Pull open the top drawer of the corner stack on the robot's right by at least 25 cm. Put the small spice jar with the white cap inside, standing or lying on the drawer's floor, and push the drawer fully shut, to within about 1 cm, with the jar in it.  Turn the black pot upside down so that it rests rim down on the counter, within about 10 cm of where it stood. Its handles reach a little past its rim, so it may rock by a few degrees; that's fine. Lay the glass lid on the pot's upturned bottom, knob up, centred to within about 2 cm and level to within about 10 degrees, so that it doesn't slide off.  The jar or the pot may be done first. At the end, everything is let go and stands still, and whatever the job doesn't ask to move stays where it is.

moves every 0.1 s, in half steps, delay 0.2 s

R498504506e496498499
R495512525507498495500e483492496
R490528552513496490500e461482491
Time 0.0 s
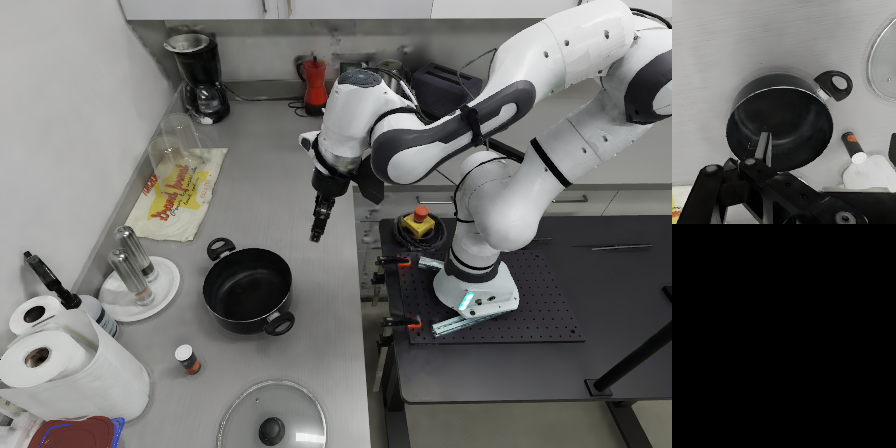C547 R488661394476597492489489401088e620571404

R485544589521492484500e432470487
R481562625528488476500e401462484
R481578659533484467500e368456488
R486594687535482459500e339456498
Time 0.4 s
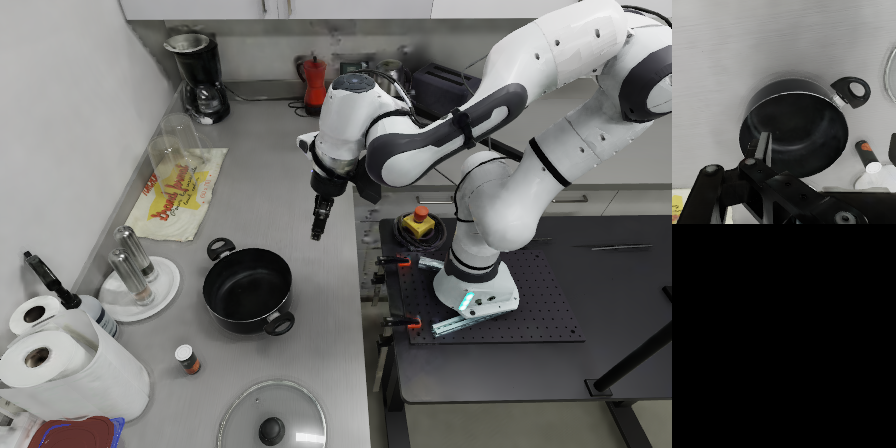C547 R488665401481598498490496401088e615569403

R498608710536478452500e315462511
R515622730533474442500e297474530
R538634744530470434500e286492549
R529598676518478450500e336500545
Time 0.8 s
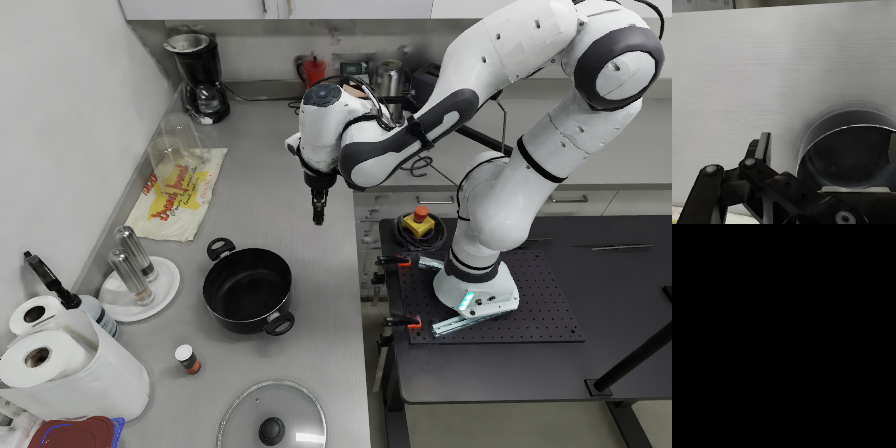C547 R489678428498599515500515401088e598564402

R548604682515476445500e338516559
R573612695515470439500e339534579
R614630724511464428500e334554601
R590602670505474444500e372548583
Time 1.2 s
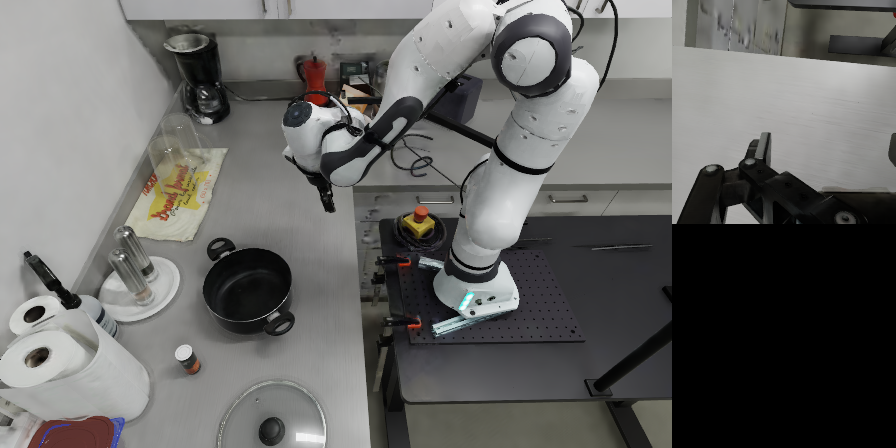C547 R497696457522593528517524404088e573564409

R609614668499474442500e376566600
R628620668495468438500e385584612
R665634676490462428500e390604630
R628602631491474445500e419584602
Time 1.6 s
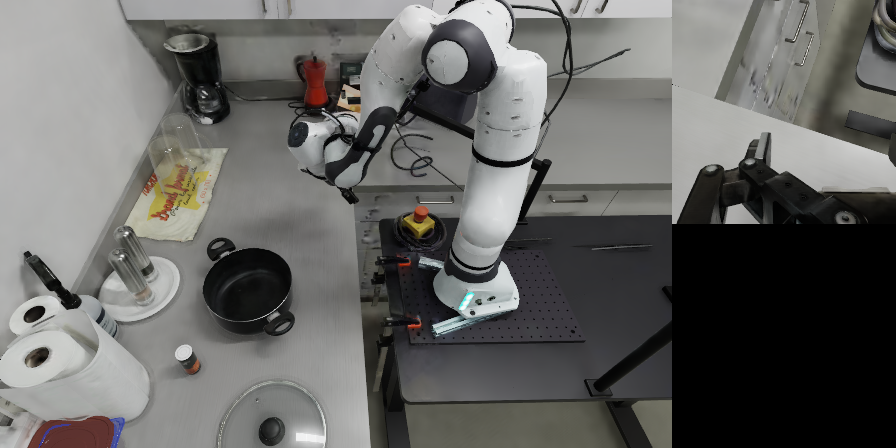C547 R515713484545582535537519409088e555571422

R638608619485474446500e431598607
R643608610481470445500e445606608
R665612605477466441500e457616613
R675616593474468444500e470622613
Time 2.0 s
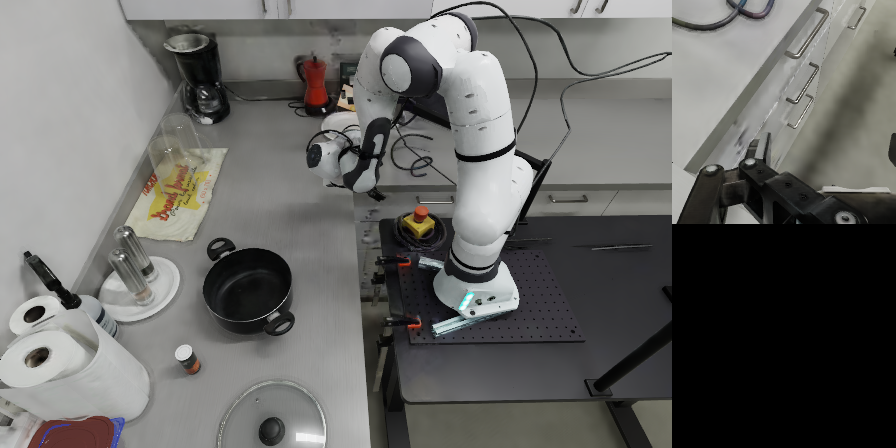C547 R538730504562569538553500415088e543583439

R665610577472472450500e483618604
R638594559475476458500e492606584
R602570544480480468500e497584563
R561544533485484477500e499558538
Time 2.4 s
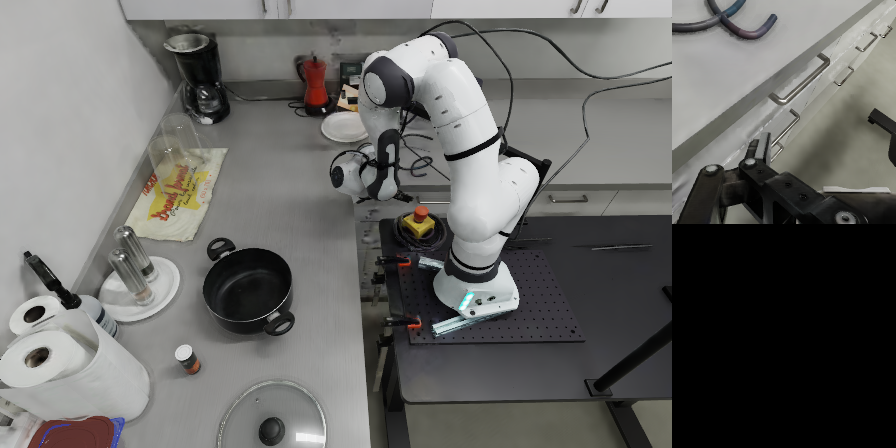C547 R565747515573556539561474425088e539599453

R528518523492488485500e499530520
R506500518496492492500
R497492516500494494500
R497488513501494496500
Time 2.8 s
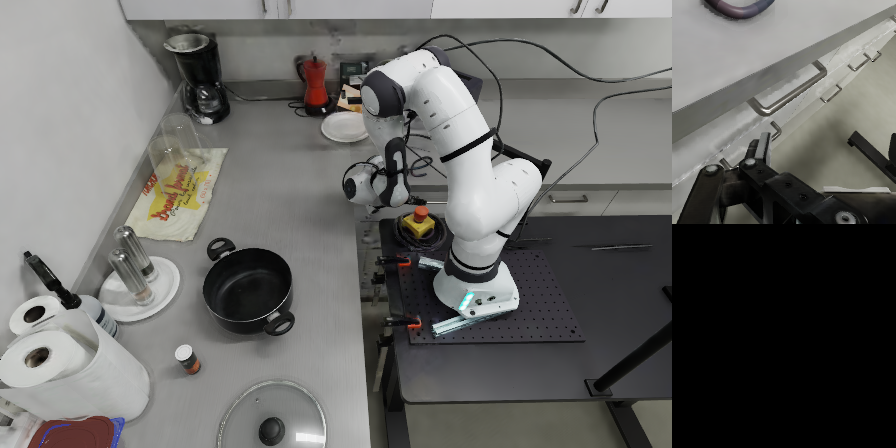C547 R576756518576552540562462431088e539608461

R499490510501496496500
R501490508
R499492507
R497494503
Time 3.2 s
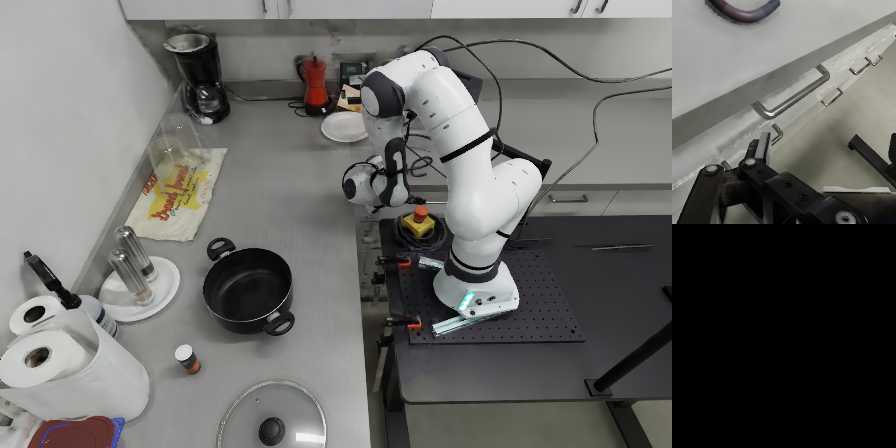C547 R576755520576551541562461432088e539609461

R497496500
hold
hold
hold
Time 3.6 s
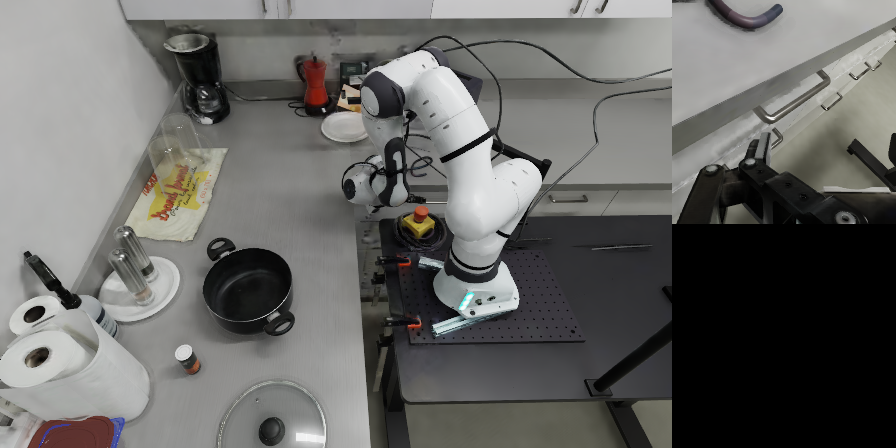C547 R576755520576550542562461433088e539609461

hold
R515510510500496497460
R529520522502492494460
R553538534503488490460
R572554542506488490460
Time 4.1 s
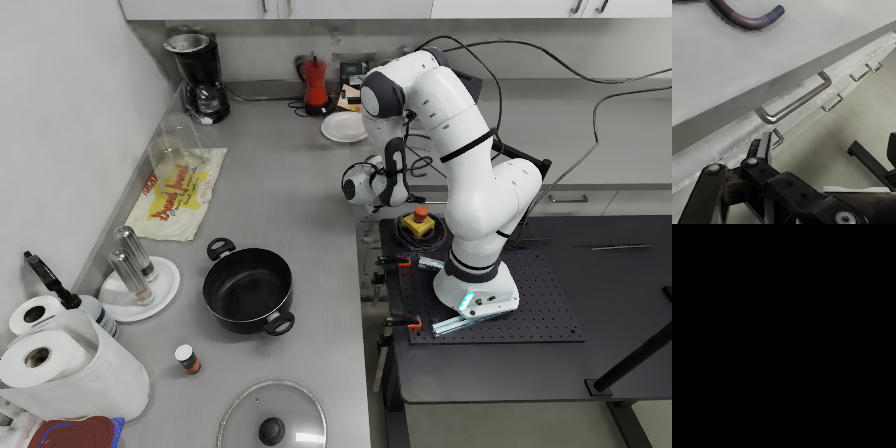C547 R576754521576549543563460434081e539609461

R578562545509488489464
R575566542509488489473
R559560545507492495482
R544554550506496500492
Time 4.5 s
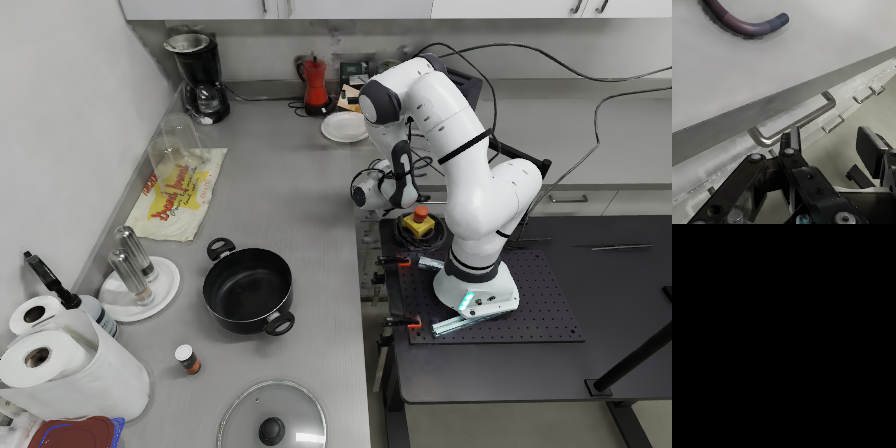C547 R585758526576543549565456438043e538615464

R529546553
R519544552503502505500
R512546544502502507500
R507548538
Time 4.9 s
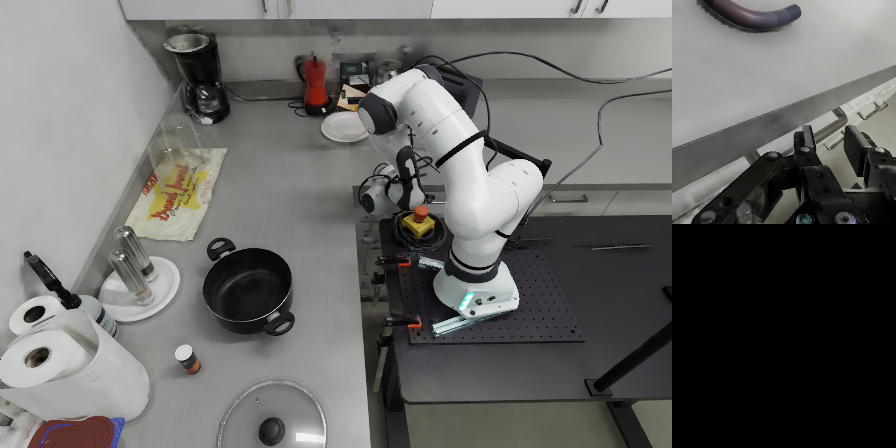C547 R592763533576539552565455439029e539624467

R505548522
R504546511
R503538505
R503530503
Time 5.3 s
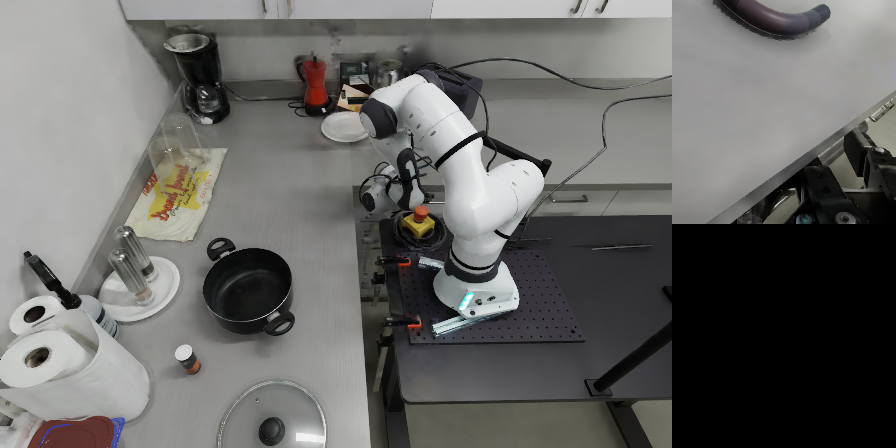C547 R593767537576539553565457438029e540628469

R503524490495500509500
R502520479493498512500
R503520463485496521500
R507514448478494526500
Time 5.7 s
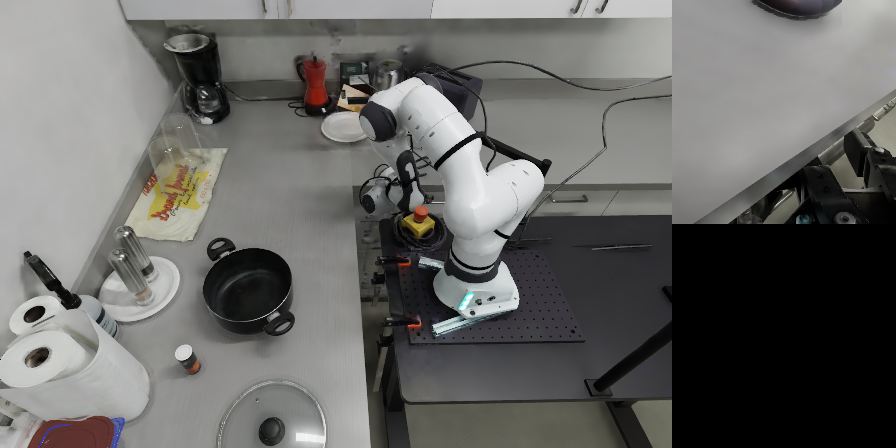C547 R592769537575540553566456439029e540630470

R508514428469498534500
R509514411461504537500
R512514393458512540500
R513514383455518538500
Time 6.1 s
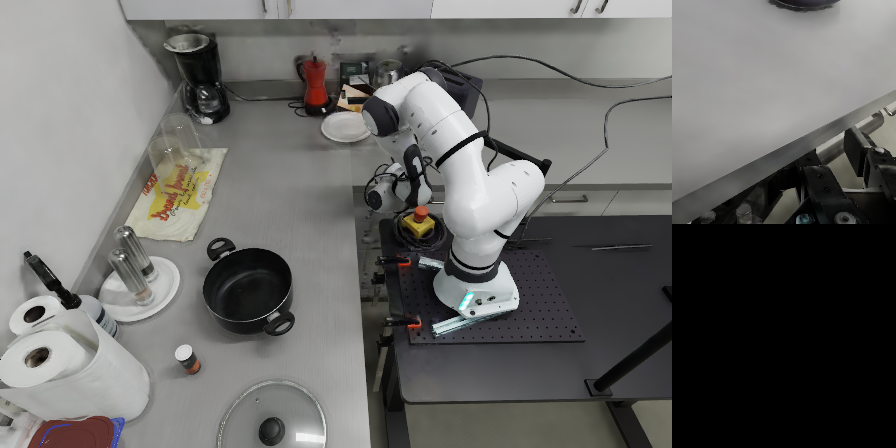C547 R592770536568550553573457447029e542625470

R514514375463524532500
R513512373470528527500
R510510380478528520500
R506510387481528516500
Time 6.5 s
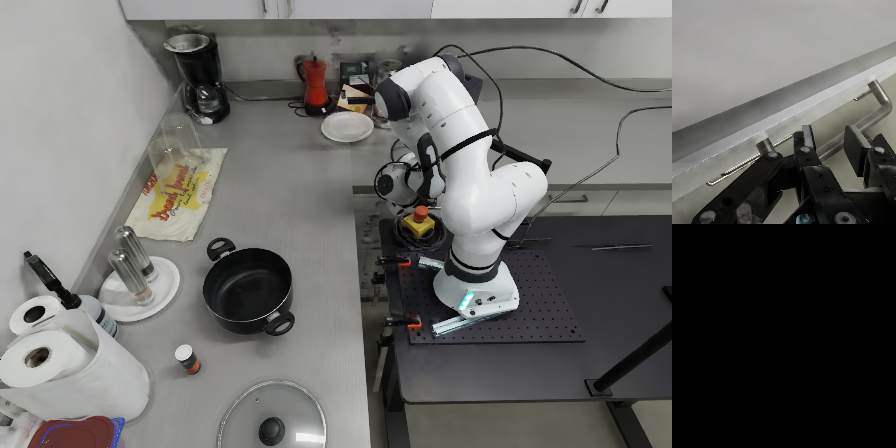C547 R593771527562568541577461449029e550617472

R505510407485522511500
R504508427489516509500
R500502445492512506500
R495496456494510508500
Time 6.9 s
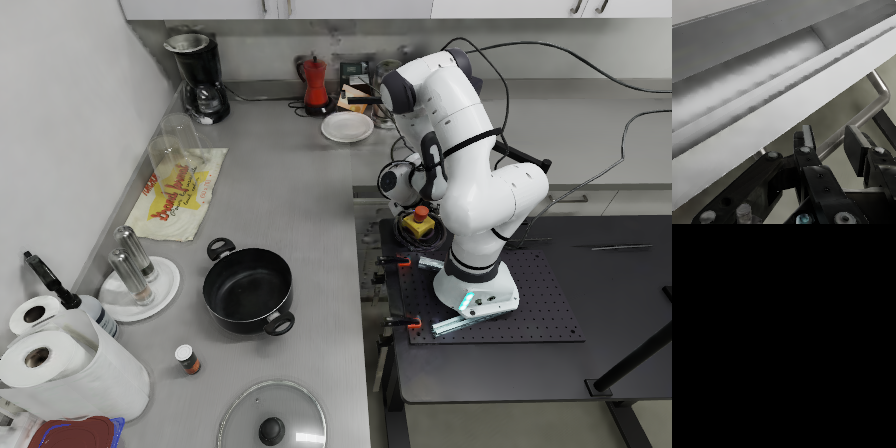C547 R594771517561573532574462445029e552613471

R486482464495510506500
R475468468495510506500
R458446472495508506500
R448430477495508506500
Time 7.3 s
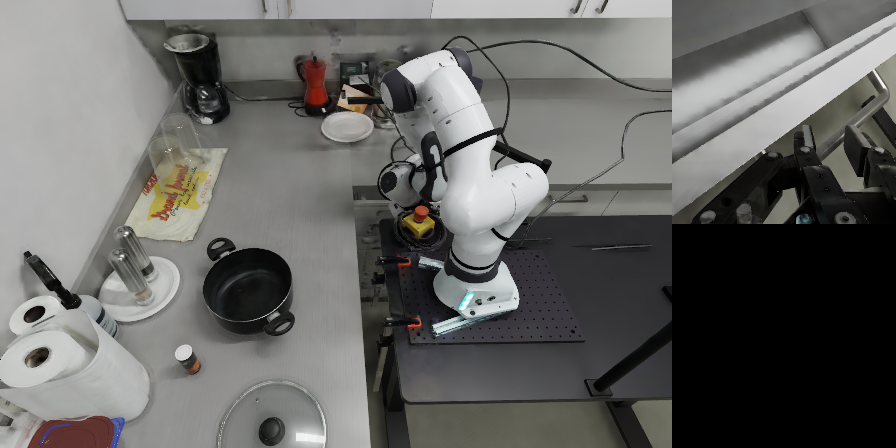C547 R594771515561573530574462444029e553612471

R421412485498518514500
R398400490503530521500
R372416497509556542508
R358438498515576560508
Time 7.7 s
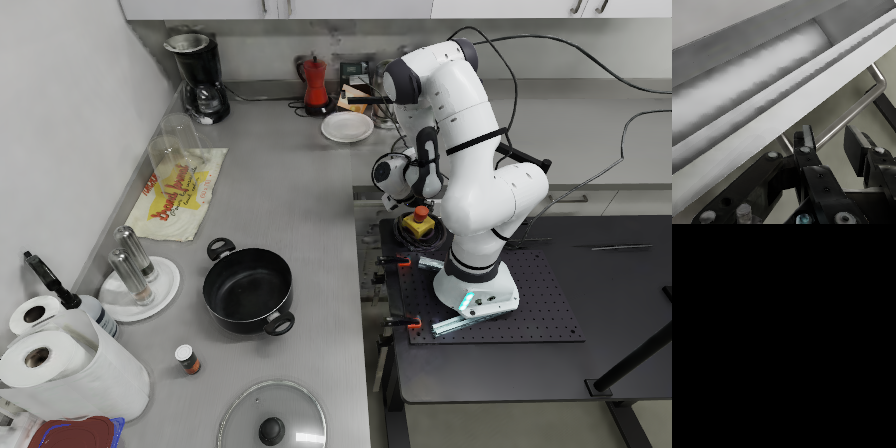C547 R585764515559577526573465441030e554604467

R351460500518590572512
R351476506521596581506
R352488508521598581510
R348496510521598578505
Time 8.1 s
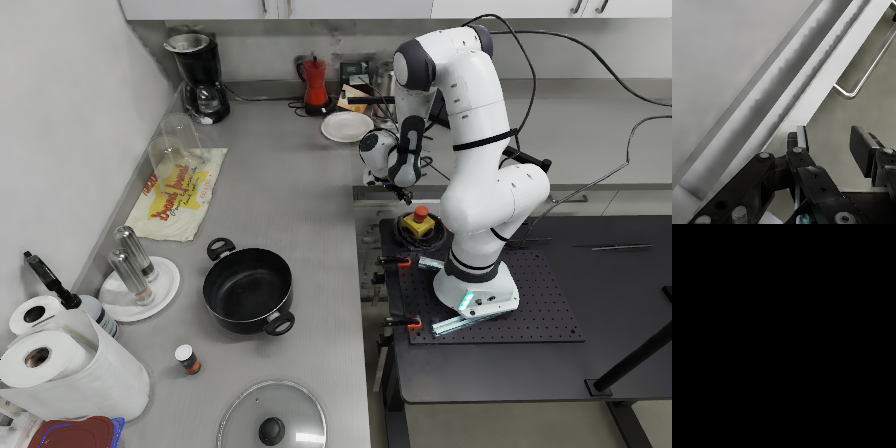C547 R561754517543589516554489417041e558595462

R354510505515580563505
R363522505511560546500
R387536501505540528500
R405546507503526515500
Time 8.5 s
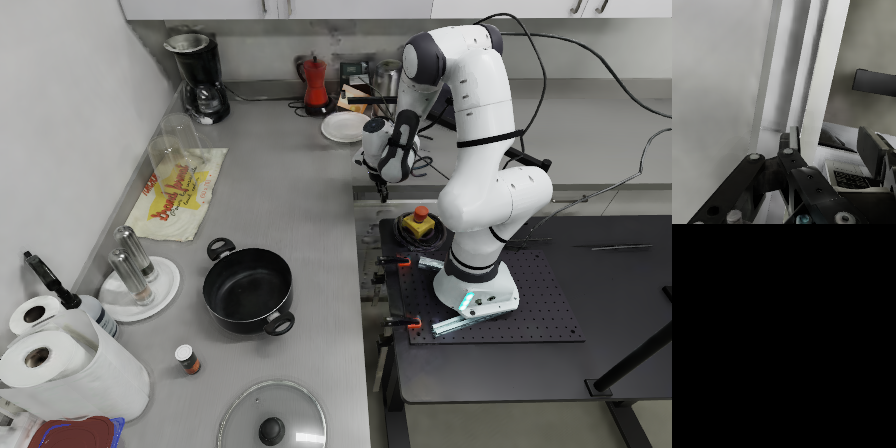C547 R540753520514598513516511402049e562594463

R436540511502518510500
R461532512502514507500
R480522512500512506500
R491516511500510506500
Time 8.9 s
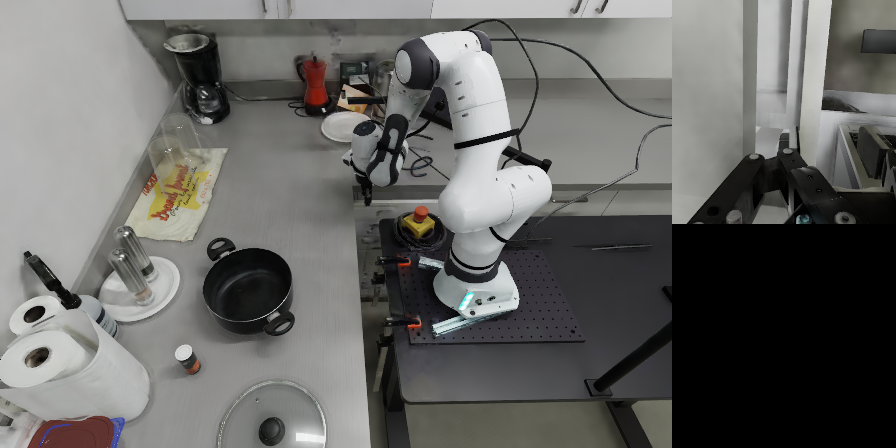C547 R527756519509599513506513401049e558597464

R492512509500510506500
R492510506502508504500
R495508503500506503500
R499506502
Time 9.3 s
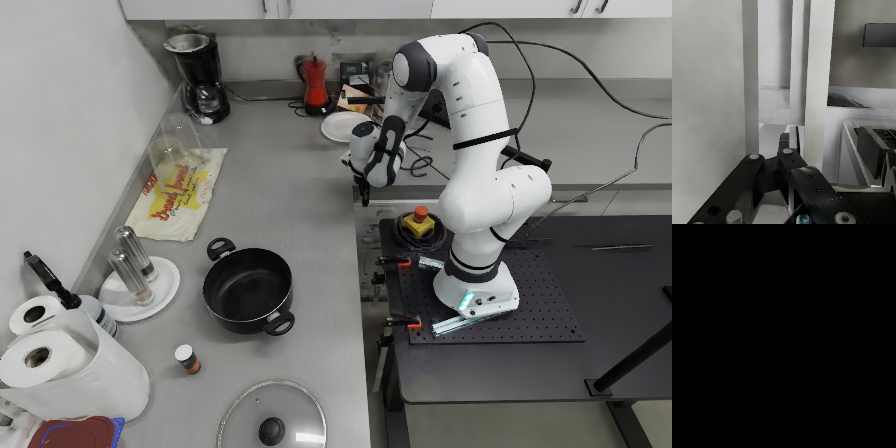C547 R526758520507599513503513401049e557599465

hold
hold
hold
hold
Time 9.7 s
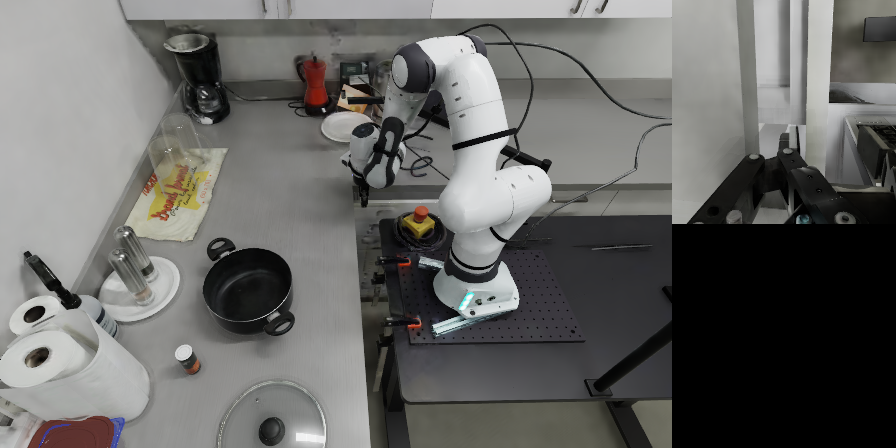C547 R525759520507599513501513401049e557600466

hold
hold
hold
hold
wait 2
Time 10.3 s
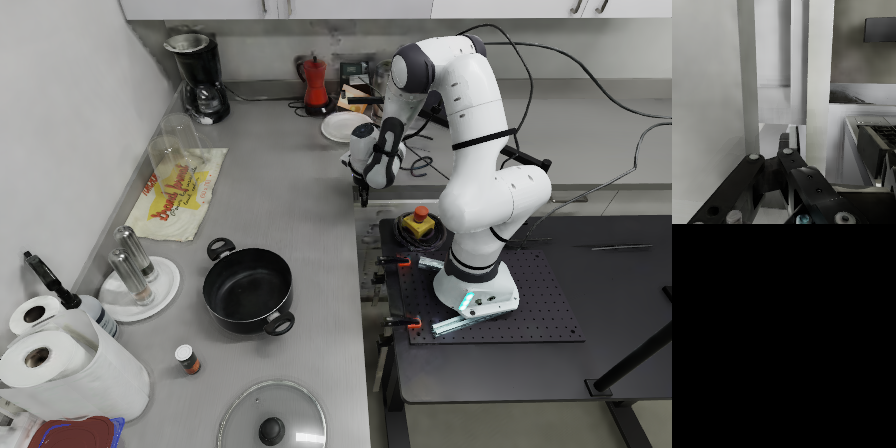C547 R525759520507599513501513401049e557601466

R502514501
R505530504
R503544503
R501554498
R498544487496498499500
R495532478493498499500
R493516468490498499500
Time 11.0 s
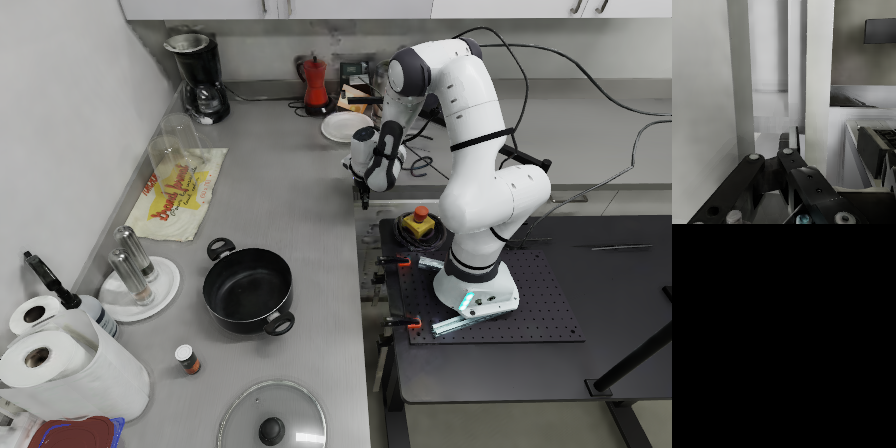C547 R526763520507599513500513401049e555603467

R494506461487500497500
R492504444481500497500
R492502428477498496500
R493502405479496498500
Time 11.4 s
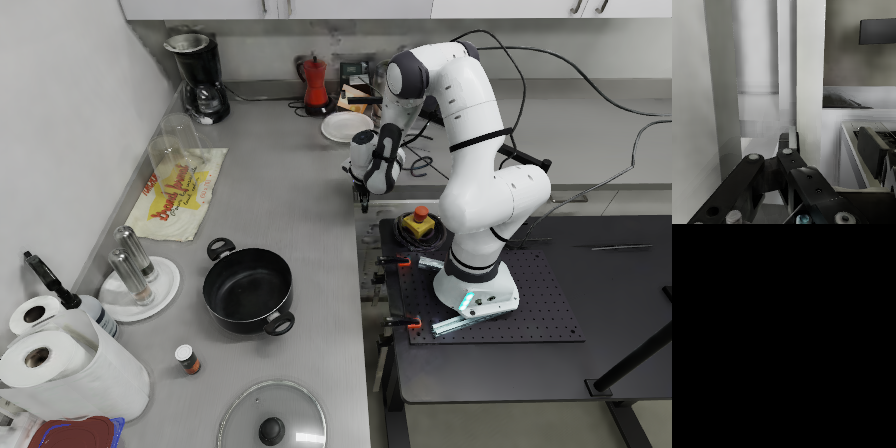C547 R526765518508599511500511401050e555605468

R495500388481494497500
R499498374484494497500
R500496361487494497500
R500496354490496499500
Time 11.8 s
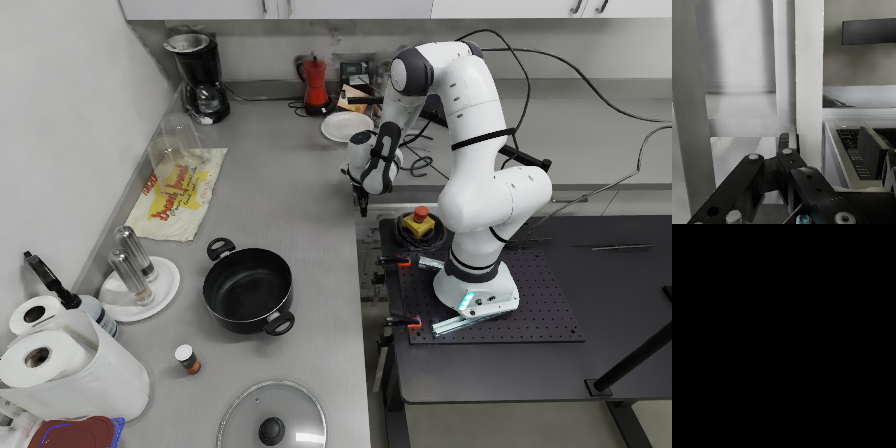C547 R525766512509599505499505400050e556604468

R500496354493496499500
R502494355494496500500
R505492360494496500500
R506488369
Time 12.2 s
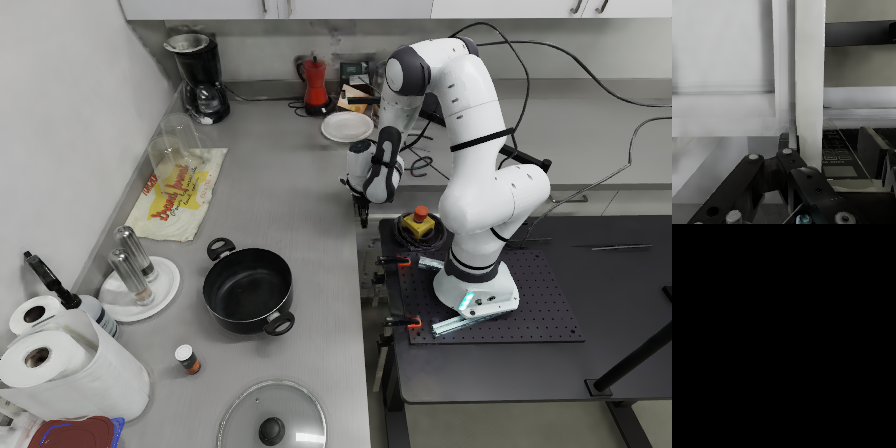C547 R525766497510600502500502400050e552601464

R506488375
R507486393
R506486409
R506486434
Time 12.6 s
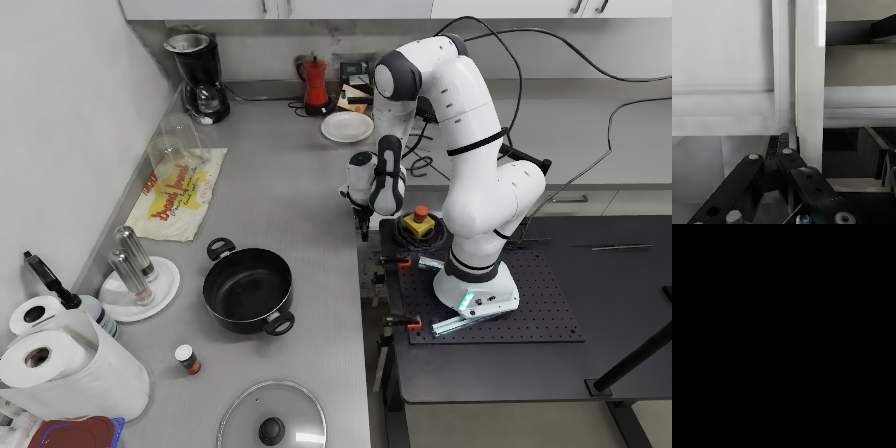C547 R525766482509600501500501400050e545599459

R506486455
R505486473
R505486481
R506486484
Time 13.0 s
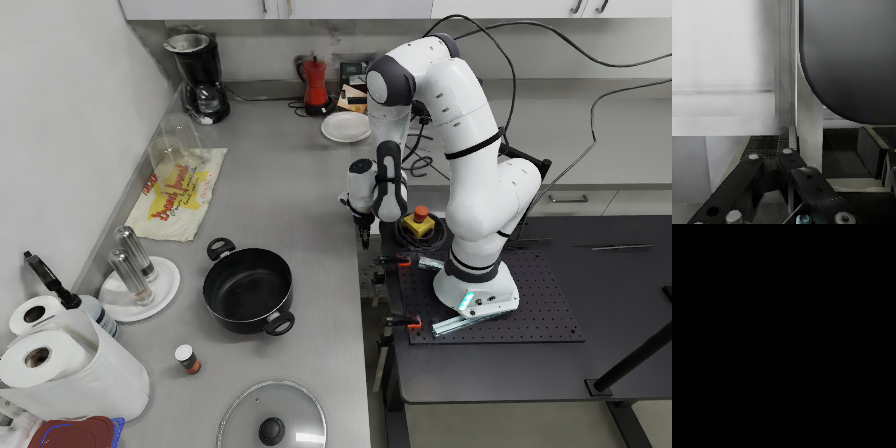C547 R525766474510600500500500400050e541598455

R506486484
R506488484
R506490484
R504492485
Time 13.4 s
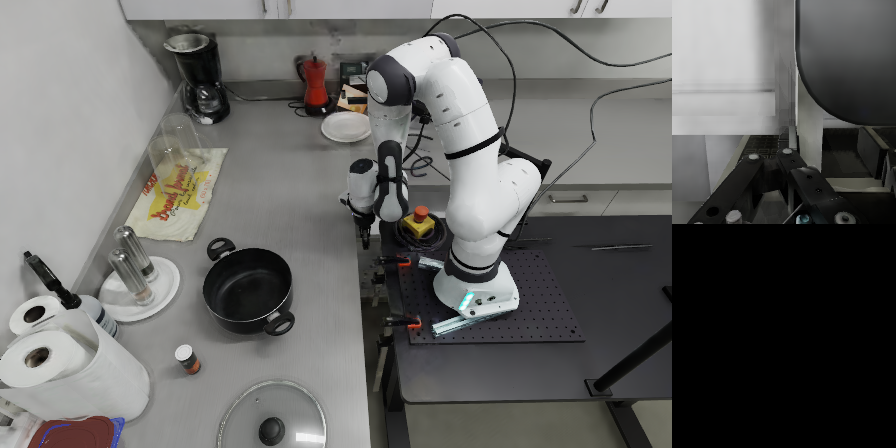C547 R525766474510600501501500400050e541598454

R502496488
R501498493
hold
R499504502
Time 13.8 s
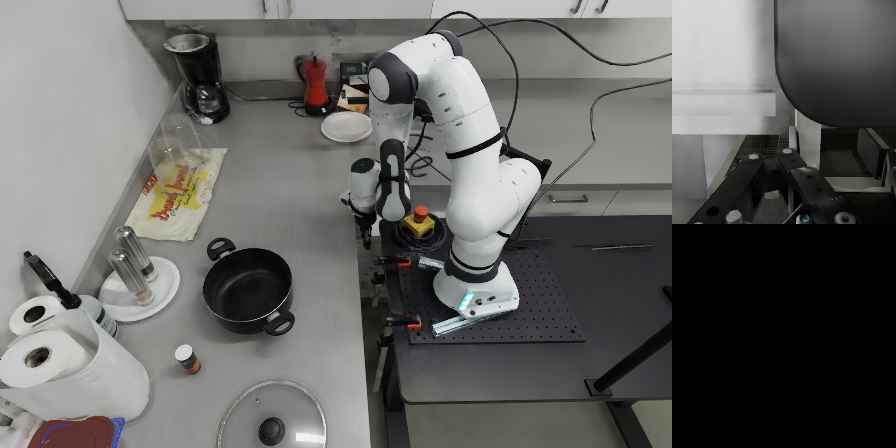C547 R526764472509600500501500400050e542596454

R497504503
R497504503
R497504503
R497504503
R497504503
R497504503
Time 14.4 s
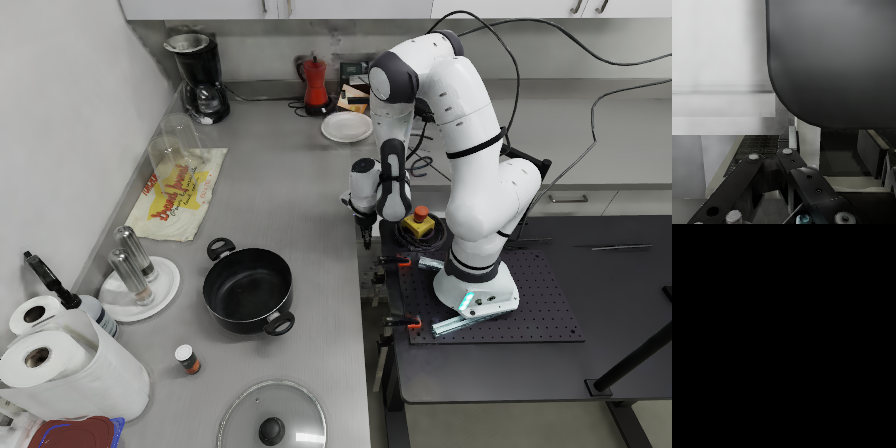C547 R526764472509600500501500400050e542596454

R497504503
R497504503
R498488509
R497470516
R496428515
R494388513
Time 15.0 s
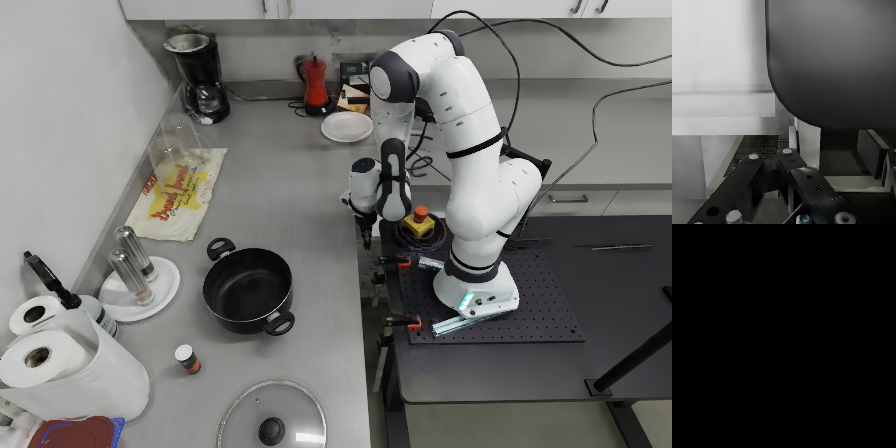C547 R526764472509600499500499400050e544595454

R482348509503500500500
R476322501504502501500
R462310489503502503500
R456312478503502503500
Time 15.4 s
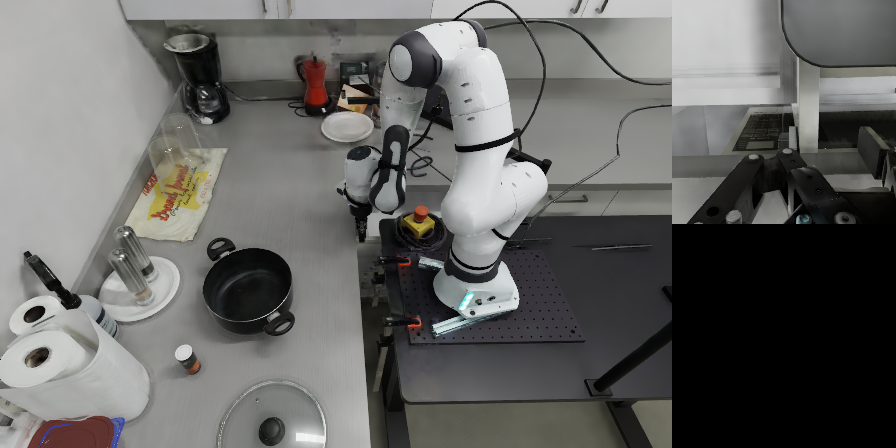C547 R520752473507600499499499400050e553586451

R444330455502504501500
R432350438503504500500
R419392410503506500500
R407424393503506500500
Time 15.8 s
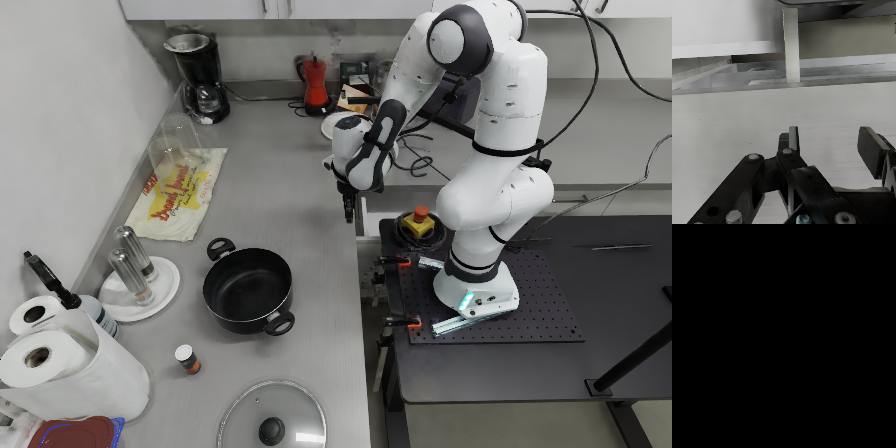C547 R508727469504600498495499400050e564571433

R400458379501510498500
R392478370500512497500
R384486368498514499505
R375490369498514499505
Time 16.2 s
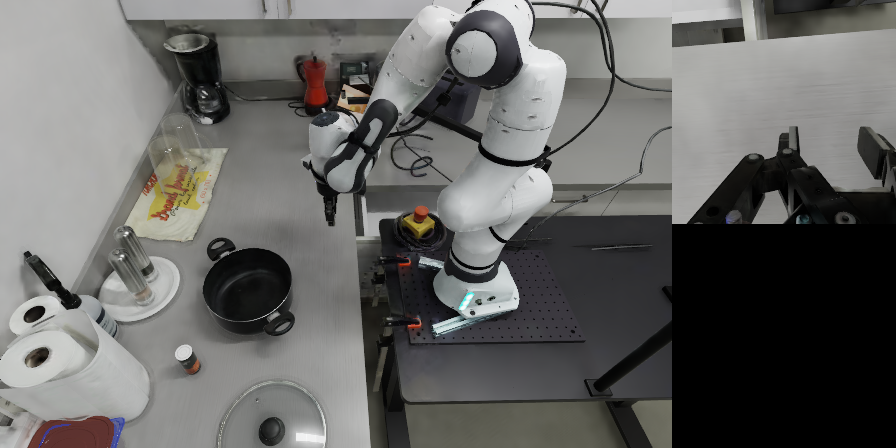C547 R494716453505600500493501400050e564567419

R368496371497514497506
R367500369494514498500
R364504370494514498500
R362506368494514498500
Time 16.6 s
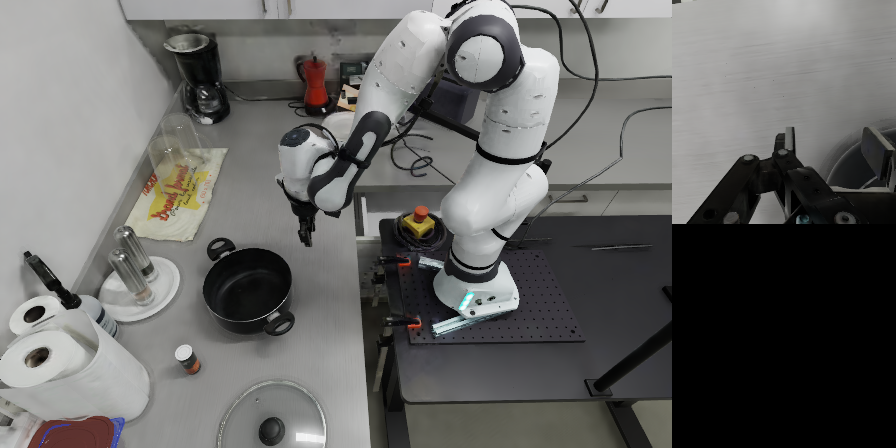C547 R478713432506600501488502401055e559568417

R362508368495514496500
R362510368494514495500
R361512370495514493500
R361514373497514495500
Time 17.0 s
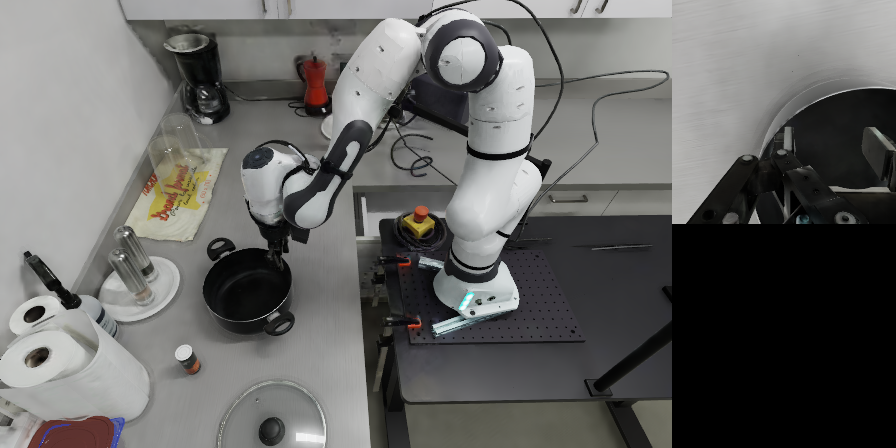C547 R461712410505600500483501402056e548573420

R360518371497514495506
R360520371498514493506
R360522371498514493506
R360524371498514493500
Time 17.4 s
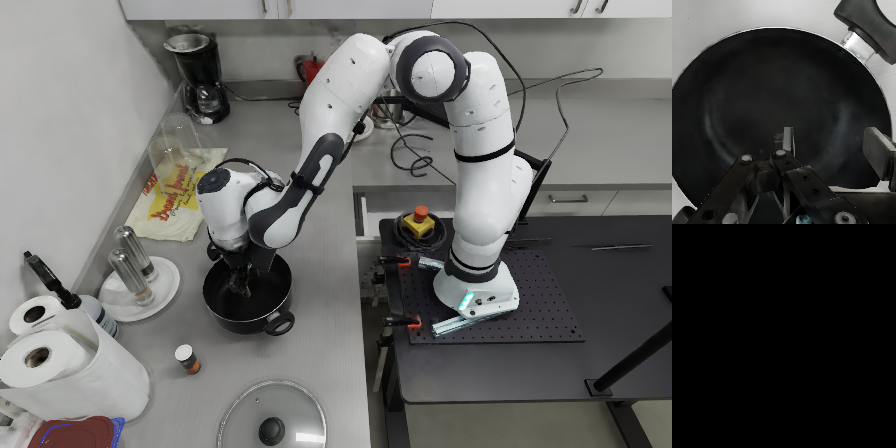C547 R443711389506600498477500403060e535581420

R366526377500512494500
R371528383501512493500
R388530403501510493500
R401530419501510493500
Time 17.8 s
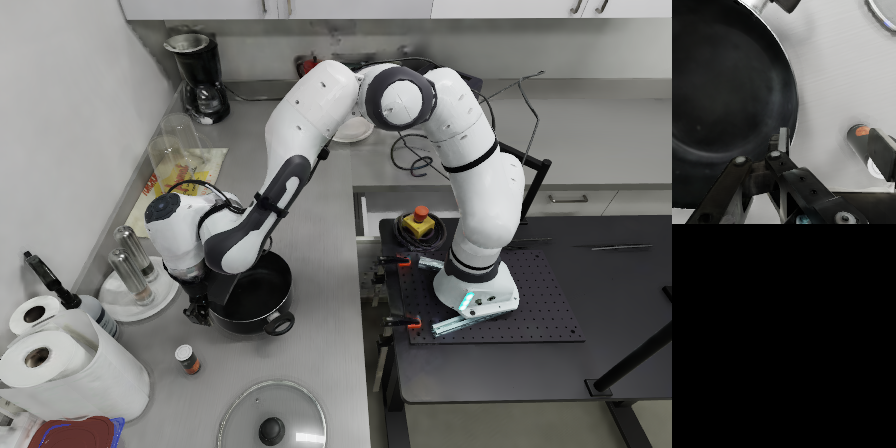C547 R425710369507600496472499404063e521593414

R420530440502508494500
R431528455504506495500
R452528473503504497500
R469526487
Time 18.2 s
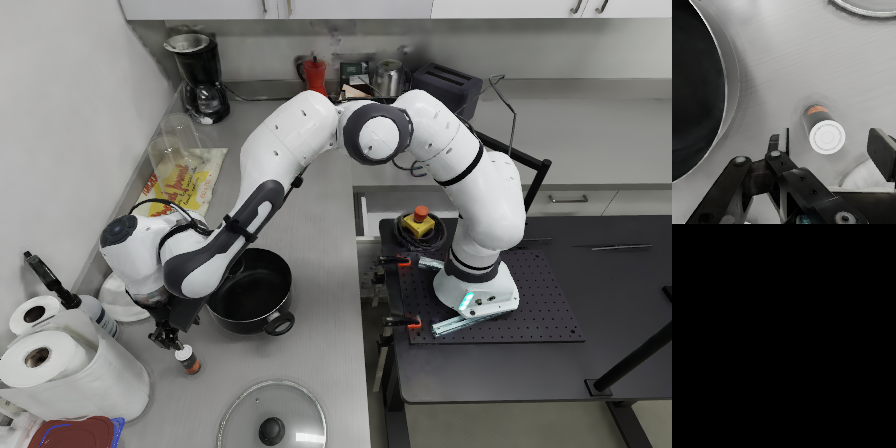C547 R413710356509599495469498405063e512605406

R481524497
R489522504
R493520505505502497500
R495520503505500497500
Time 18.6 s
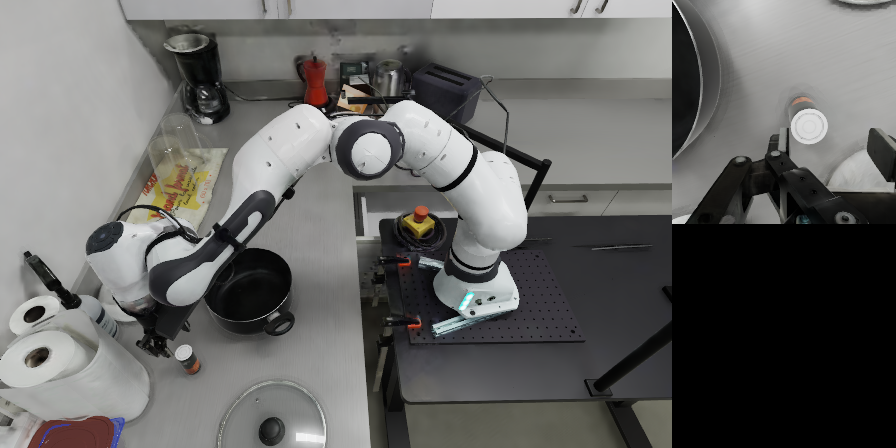C547 R409711353509599494467498406063e509611403

R496518499
R497514497
R498506499
hold
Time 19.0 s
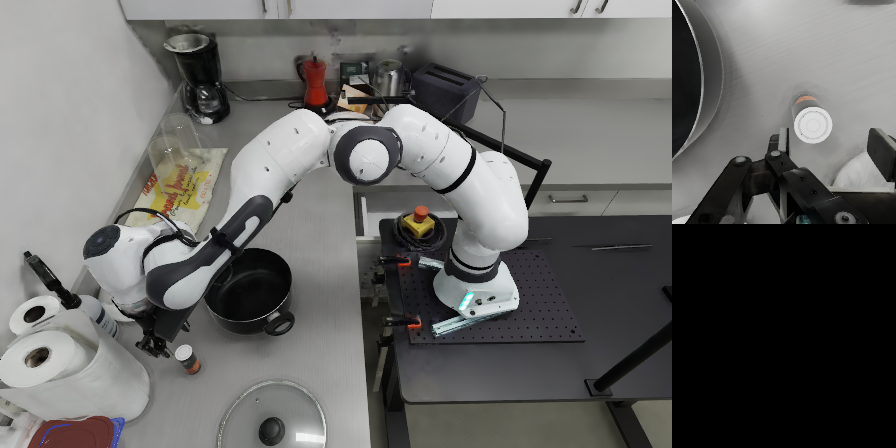C547 R409713353510599496467500406063e508613401

R500496503
R500496503
R504498501
R504500501
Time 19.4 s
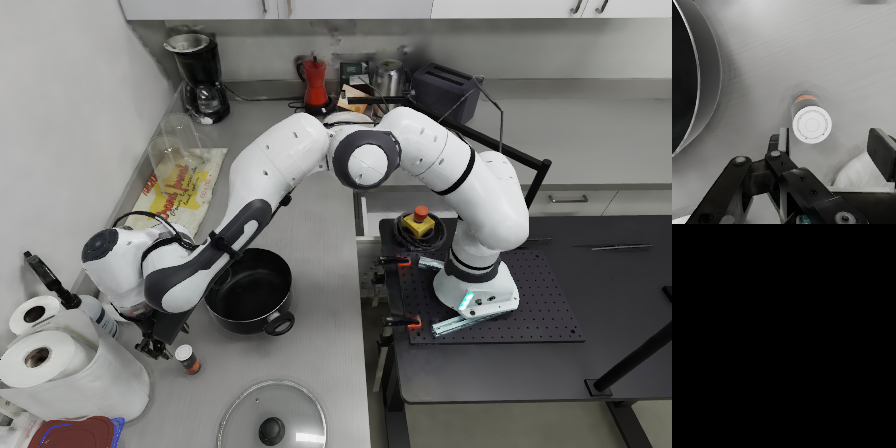C547 R408714353510599497467501406063e508614400

R504500501
R504500501
R504500501
R504500501
R504500501
R502520504
R499542507
R495576509
R488602508
R485610503
R481608497498498506500
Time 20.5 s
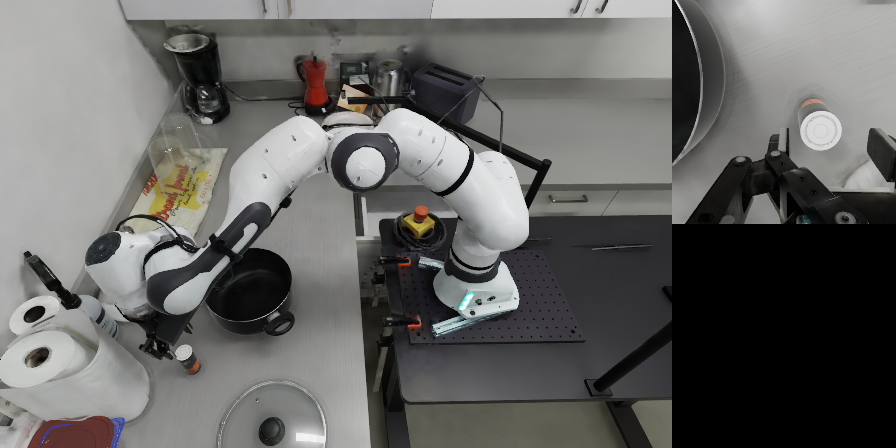C547 R409719355512599497466502406063e507616401

R477586493499498507500
R474564491501498508500
R474536491501498508500
R474516491501496508500
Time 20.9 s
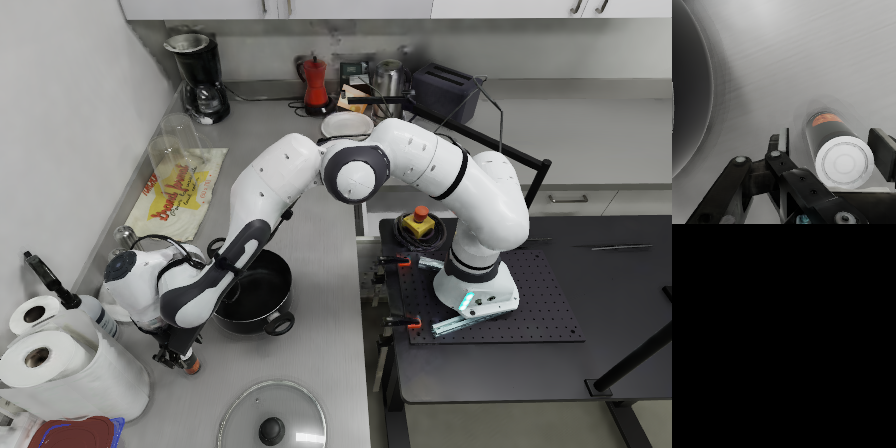C547 R410734356514599496466501406063e505623401

R474504494501498508500
R474502494501498508500
R475502495502498507500
R478504495502496507500
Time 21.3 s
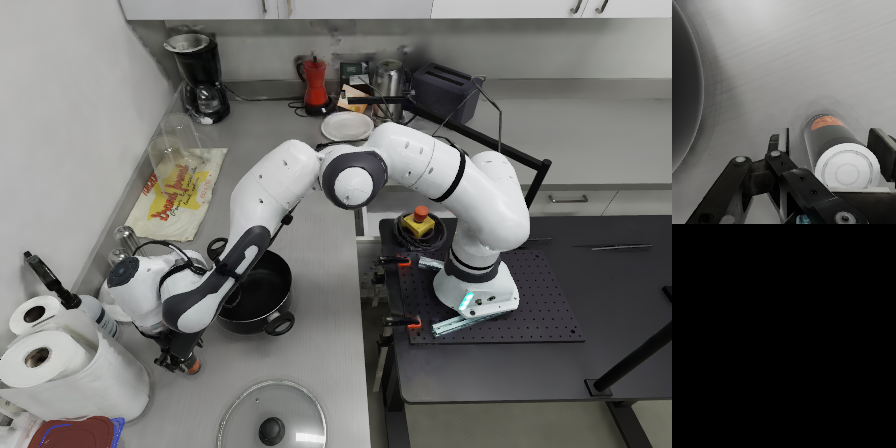C547 R410737356513599496466501406063e504626400

R484506494500498506500
R488508495
R493506499
R496504502
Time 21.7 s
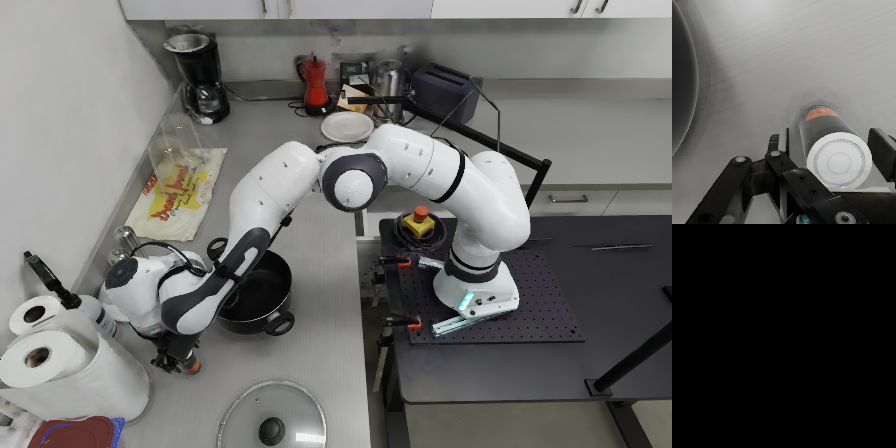C547 R408737355511599497467500406063e504627400

hold
hold
hold
hold
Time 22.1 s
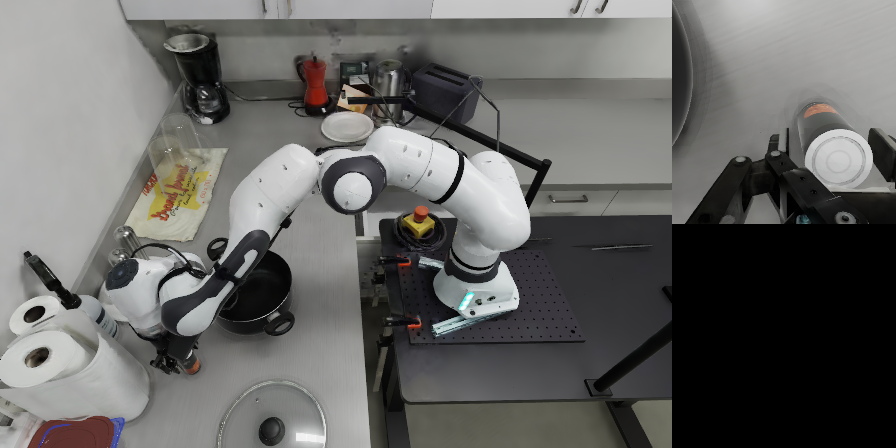C547 R407738355510599496467500406063e504628399

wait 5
R503498500500500500460
R503496500500500500460
R503496500500500500460
R503496500500500500460
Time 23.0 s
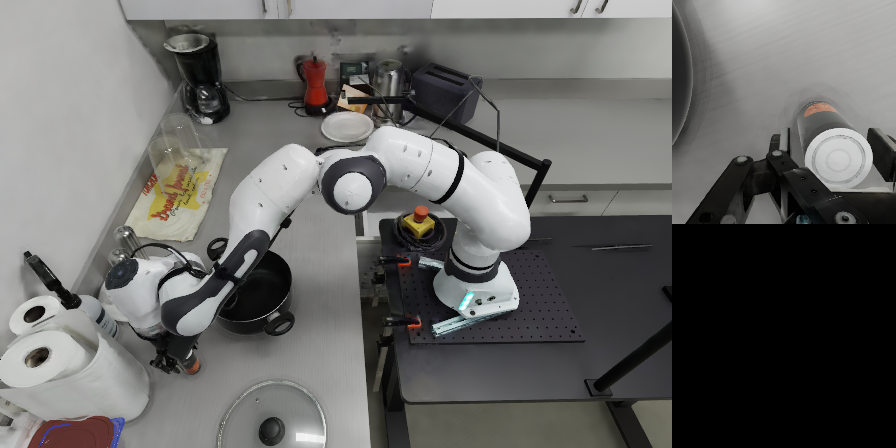C547 R407738355510599496467500406056e504628399

R505474504500500500460
R509452508500500500460
R525412529500500500460
R544378550
